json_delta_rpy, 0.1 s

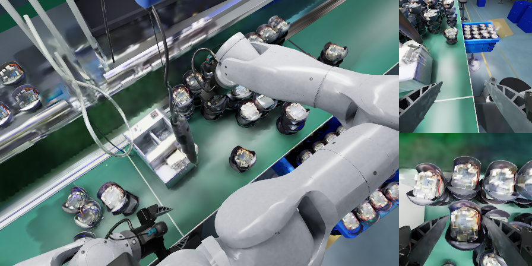R 376 -415 133, 31 3 -95, 9 -100 0, 63. L 125 -91 107, -6 -70 -71, -100 9 0, 81. Camera 45 -114 841, 32 -24 -92, -61 -79 -1

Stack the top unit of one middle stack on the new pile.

{"right": {"position": {"x": 0.8, "y": 0.1, "z": 2.3}, "rotation": {"roll": -0.1, "pitch": -0.2, "yaw": 0.0}, "grip": 0.61}, "left": {"grip": 1.00}}
